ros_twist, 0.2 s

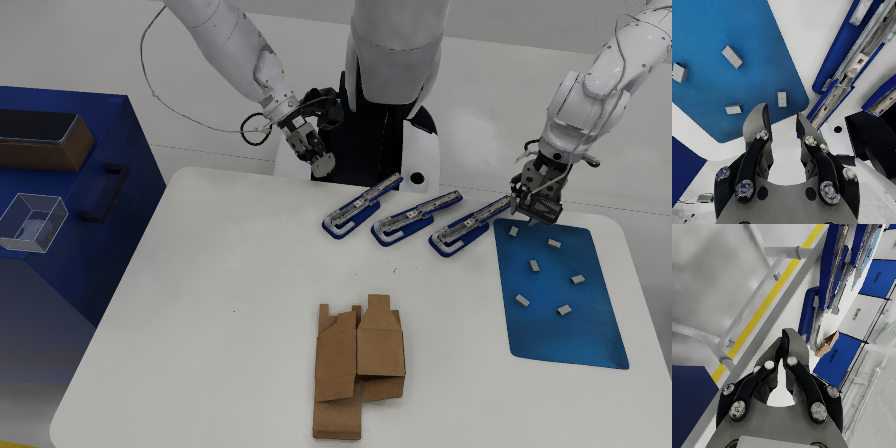R 275 -142 31, 48 61 -63, 38 50 78, 0. L 379 264 58, 19 -11 -98, -49 -87 0, 28. Camera 926 -90 729, -59 -2 -81, -7 100 3

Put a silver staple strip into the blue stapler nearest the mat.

right_twist: {linear: {x: 0.000, y: 0.000, z: 0.000}, angular: {x: 0.00, y: 0.00, z: 0.00}}
right_gripper: {position: 0.000}
left_twist: {linear: {x: 0.011, y: 0.022, z: -0.014}, angular: {x: 0.00, y: 0.00, z: 0.05}}
left_gripper: {position: 0.027}
